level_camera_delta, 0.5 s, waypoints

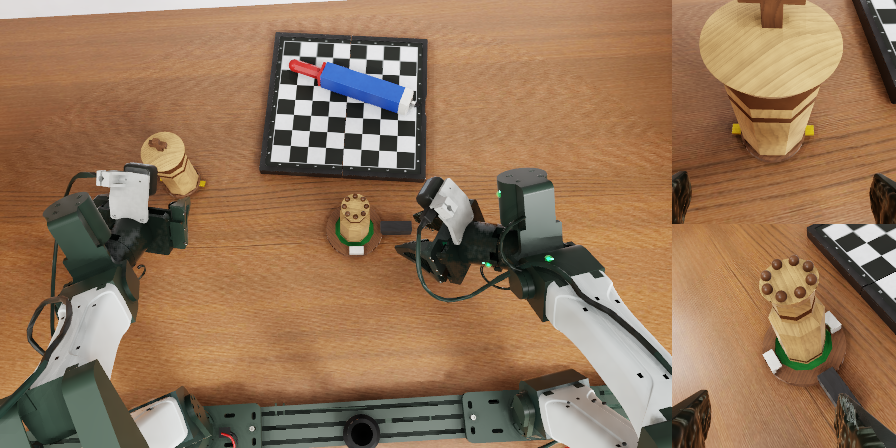R 99 767 250, -76 57 31, 49 20 85, 59. L -283 799 317, 15 59 79, 99 -3 -16, 85. Camera 895, -1 94 33, 100 1 0

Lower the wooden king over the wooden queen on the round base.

R500500500500500500501 L500497525503500503499
